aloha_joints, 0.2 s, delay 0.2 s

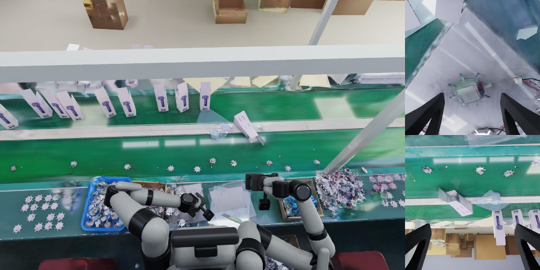R joints 48 76 110 -141 20 -67 -90, 281 -253 311, 57 1 -82, 1 100 2, 89. L joints -59 37 -101 -124 -26 45 -58, 244 28 22, -2 1 -100, -74 67 2, 58. Camera -117 23 1246, 56 -4 -83, -4 -100 2
[-1.032, 0.637, -1.761, -2.168, -0.458, 0.794, -1.013, 0.64, 0.843, 1.324, 1.916, -2.465, 0.342, -1.174, -1.571, 0.99]

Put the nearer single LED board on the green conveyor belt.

[-1.018, 0.632, -1.764, -2.151, -0.465, 0.776, -1.000, 0.64, 0.843, 1.324, 1.916, -2.465, 0.342, -1.174, -1.571, 0.99]
